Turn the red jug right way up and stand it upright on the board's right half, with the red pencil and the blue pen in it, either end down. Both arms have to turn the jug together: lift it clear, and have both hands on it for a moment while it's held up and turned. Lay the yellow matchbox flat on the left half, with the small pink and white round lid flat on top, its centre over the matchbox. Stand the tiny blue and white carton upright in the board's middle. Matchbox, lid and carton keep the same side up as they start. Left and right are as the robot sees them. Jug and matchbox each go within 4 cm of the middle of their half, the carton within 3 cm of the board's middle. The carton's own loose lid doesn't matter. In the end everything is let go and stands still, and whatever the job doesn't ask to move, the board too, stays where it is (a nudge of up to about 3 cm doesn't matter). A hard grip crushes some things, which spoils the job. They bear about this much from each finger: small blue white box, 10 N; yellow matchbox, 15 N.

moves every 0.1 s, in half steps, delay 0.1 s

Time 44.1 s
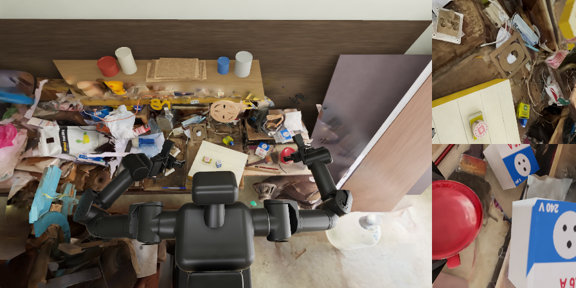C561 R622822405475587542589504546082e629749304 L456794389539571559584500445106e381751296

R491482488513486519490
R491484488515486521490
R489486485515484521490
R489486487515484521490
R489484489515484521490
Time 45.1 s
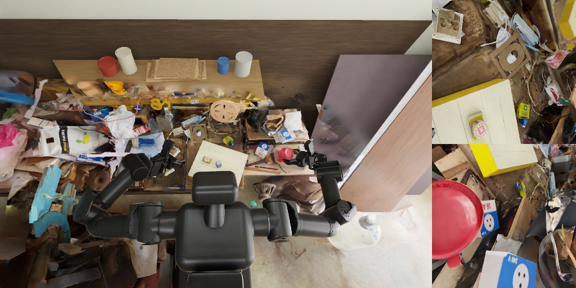C561 R613812401432555549566517573082e629752296 L456794389539571559584500445106e381751296

R500496502
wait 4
R486500497502498502490e498504498
R444500491504492508490e492516492
R391498481507482516490e485534483
R348488465511476525490e475546473
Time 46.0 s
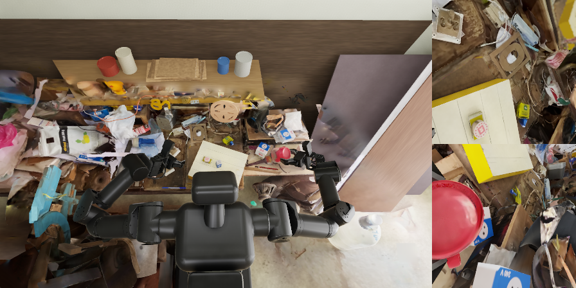C561 R606811400428550547562517577082e628754294 L456794389539571559584500445106e381751296

R324470449515472531490e470554460
R319450435516472533490e462556452
R327430426520474533490e459554442
R346412420522478533490e455550436
R372402418523484531490e455542434
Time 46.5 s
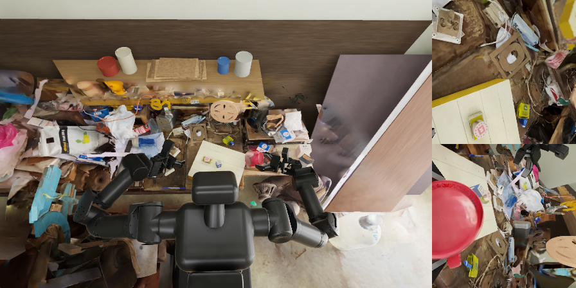C561 R562797385408521533537517591082e619767284 L456794389539571559584500445106e381751296

R400402423523488527490e457532436
R427414432521492521490e463524444
R450432448515494515490e470516456
R473460469510496508490e481510473
R491484488e491504488
